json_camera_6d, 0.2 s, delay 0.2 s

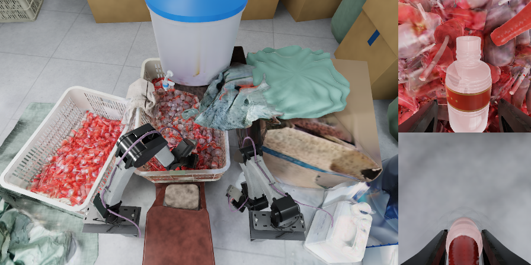R 190 373 1264, -41 23 89, 56 -70 44, 28. L -34 130 1150, 39 7 92, 89 22 -40, 52. Camera 1324, 2 -50 -86
{"right": {"position": [0.190, 0.373, 1.264], "rotation": [-0.721, -0.674, -0.160, 0.560, -0.704, 0.437], "gripper": 0.028}, "left": {"position": [-0.034, 0.130, 1.150], "rotation": [0.230, -0.973, -0.019, 0.892, 0.218, -0.396], "gripper": 0.052}}

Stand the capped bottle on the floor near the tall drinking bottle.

{"right": {"position": [0.189, 0.372, 1.264], "rotation": [-0.717, -0.674, -0.175, 0.558, -0.707, 0.435], "gripper": 0.000}, "left": {"position": [-0.033, 0.129, 1.150], "rotation": [0.231, -0.973, -0.025, 0.888, 0.222, -0.402], "gripper": 0.052}}
